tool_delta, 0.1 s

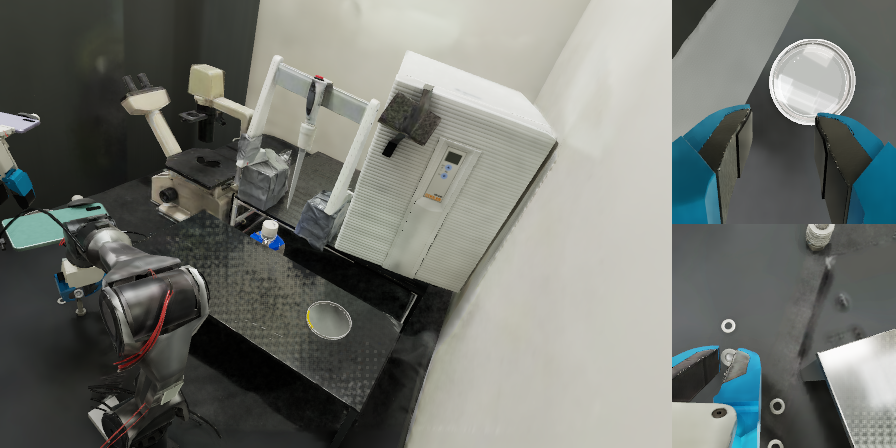R -374 711 593, -34 86 39, 74 -1 67, 16. L -636 685 813, -1 95 30, 100 1 -1, 44. Camera 782, 15 54 83, 96 -27 0

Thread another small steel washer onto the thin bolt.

R498501500500495500485 L500500500500500500499
